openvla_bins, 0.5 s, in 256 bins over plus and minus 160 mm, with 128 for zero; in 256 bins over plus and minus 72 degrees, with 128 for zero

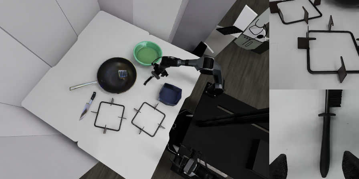R 206 -141 1128, -1 22 98, -71 -69 15, 60. L 246 370 779, -66 -37 66, 60 -78 17, 101. Camera 1095, 0 -30 -95

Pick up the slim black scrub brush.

120 141 154 129 127 129 140 128 128 128 128 128 128 255
